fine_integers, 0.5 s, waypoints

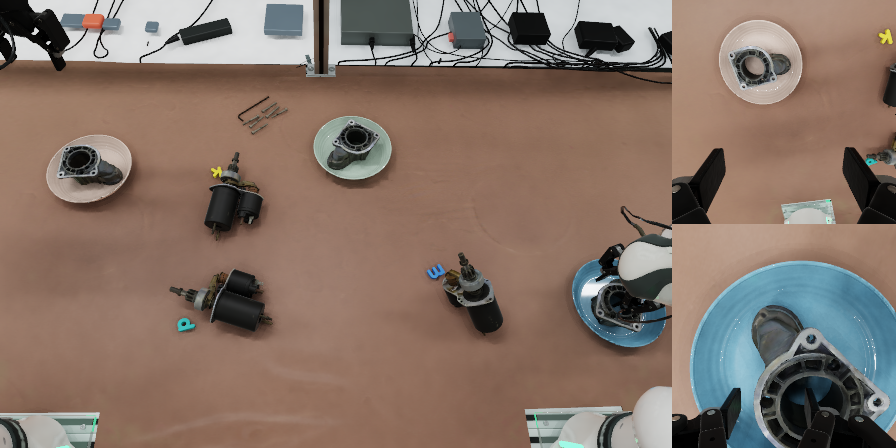R 304 -617 50, 1 0 -100, -95 -33 -1, 58. L 619 498 358, -14 3 -99, -19 -98 -1, 88. Camera -2 -4 951, 46 -3 -89, -1 -100 3
30443,-61671,4958,-25549,18219,-92,5751,61912,49850,35835,-30978,3004,2287,8819

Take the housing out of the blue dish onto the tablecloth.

30737,-61522,4095,-25842,17840,9,1480,61912,49849,35836,-30978,3004,2287,8820
